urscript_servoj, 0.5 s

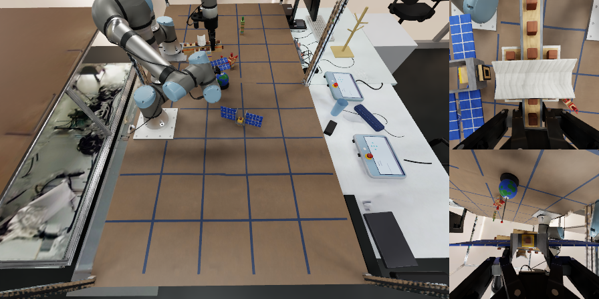R joints 53 -96 115 -43 -51 7, 330 -244 312, -16 93 -32, -97 -21 -14, 63. L joints -126 -97 -88 -85 91 -223, 363 -57 317, 0 1 -100, -11 99 1, 32. Camera 434 -1131 991, -1 49 -87, 100 -1 -1
servoj([0.9173, -1.6777, 2.0058, -0.7497, -0.8817, 0.1198]) # right
rq_move(73) # right
servoj([-2.2063, -1.6994, -1.5359, -1.4753, 1.5939, -3.8890]) # left
rq_move(161) # left

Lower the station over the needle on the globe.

servoj([0.8810, -1.7201, 2.1030, -0.7721, -0.8317, 0.2382]) # right
rq_move(189) # right
rq_move(255) # left
